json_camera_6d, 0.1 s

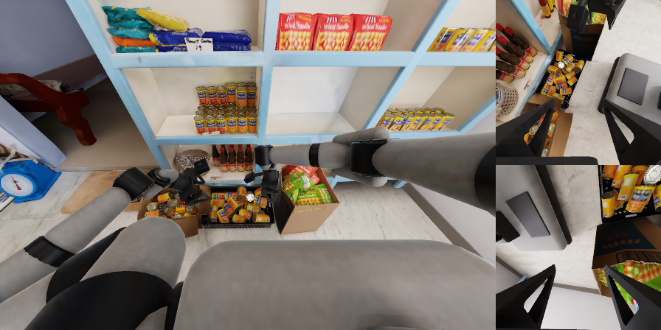R 106 128 681, 16 86 48, 22 -51 83, 78. L -162 95 591, 55 37 75, 41 66 -63, 79. Base. Camera 504, 1 -70 -72
{"right": {"position": [0.106, 0.128, 0.681], "rotation": [-0.962, 0.026, 0.271, 0.222, -0.506, 0.834], "gripper": 0.078}, "left": {"position": [-0.162, 0.095, 0.591], "rotation": [0.728, -0.653, -0.210, 0.412, 0.661, -0.628], "gripper": 0.079}, "base": [0.000, 0.000, 0.000]}

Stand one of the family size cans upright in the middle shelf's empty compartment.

{"right": {"position": [0.106, 0.128, 0.681], "rotation": [-0.962, 0.027, 0.270, 0.220, -0.506, 0.834], "gripper": 0.079}, "left": {"position": [-0.162, 0.095, 0.591], "rotation": [0.728, -0.652, -0.212, 0.411, 0.662, -0.627], "gripper": 0.079}, "base": [0.009, 0.003, -0.001]}
